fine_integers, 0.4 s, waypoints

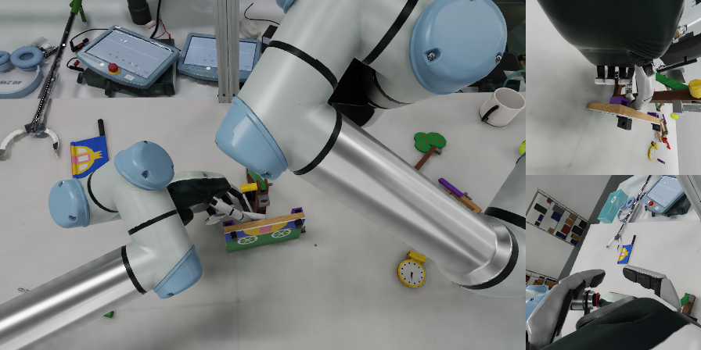R 659 -85 369, 37 87 -33, 46 -48 -74, 24, tips 24 110 202, 29 146 205, 11 102 144, -14 105 142, -31 108 141. L 513 -31 97, -43 -83 -35, 73 -9 -68, 22, tips -28 102 209, -31 138 211, -15 98 148, 10 103 143, 26 109 141. Camera 189 -13 804, 52 -6 -85, -5 -100 4
65904,-8528,36884,-19600,-2517,-7130,2431,2416,10989,20250,2935,14646,20484,1097,10229,14419,-1399,10460,14215,-3139,10786,14121,51266,-3067,9725,14164,20060,-16911,2206,-2831,10187,20897,-3120,13799,21084,-1452,9792,14794,978,10332,14339,2643,10858,14055

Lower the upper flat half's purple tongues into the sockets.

66033,-13749,30533,-21431,-3305,-6634,3017,2413,10993,20247,2933,14613,20474,1097,10229,14417,-1398,10459,14211,-3139,10785,14119,53833,31,11908,14024,19815,-16991,3027,-2823,10215,20880,-3112,13749,21065,-1452,9792,14791,972,10330,14314,2641,10857,14047
